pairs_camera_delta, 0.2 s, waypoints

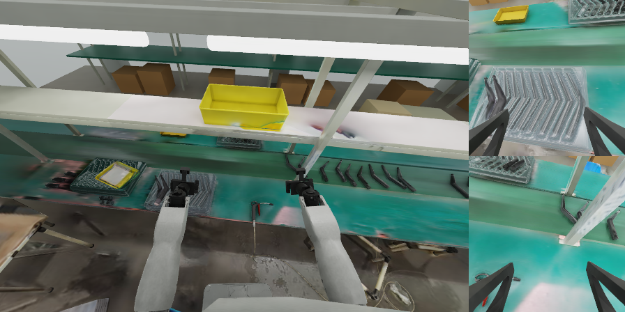R 342 145 849, 8 -19 98, 99 -10 -10, 89. L -256 140 826, -11 -19 97, 99 10 13, 89. Base. Camera 1028, 2 -66 -75

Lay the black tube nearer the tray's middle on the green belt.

base forward=+9 left=+2 turn_left=+0.2
